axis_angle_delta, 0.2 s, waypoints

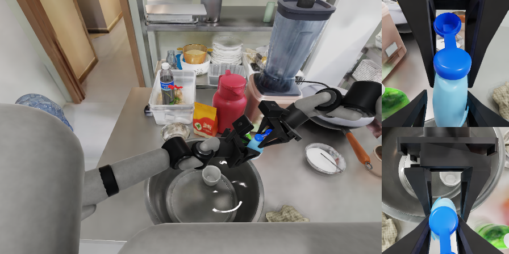R 414 -147 224, -14 63 -76, 98 22 0, 25. L 416 -137 187, 21 -92 -32, -98 -22 1, 40. Base. Camera 67 56 645, 69 -1 -72, -1 -100 0

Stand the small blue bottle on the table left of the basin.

right position: 0.0 -0.1 0.0; rotation: -0.83 -0.42 0.37 0.3; gripper: 0.0
left position: -0.3 -0.1 -0.2; rotation: 0.04 0.20 -0.98 0.4; gripper: 0.0
base: 0.0 0.0 0.0
